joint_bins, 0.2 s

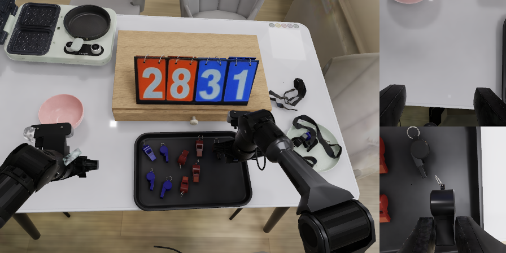R joints 15 91 -63 -4 62 22, 295 -228 105, 6 -3 -100, -9 -100 2, 16. L joints -28 70 -56 11 58 -32, 252 195 197, 39 0 -92, -2 -100 -1, 59. Camera -9 -8 869, 47 -11 -88, -6 -99 10

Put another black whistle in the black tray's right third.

132 138 138 130 110 129 0 128 128 128 128 128 128 182
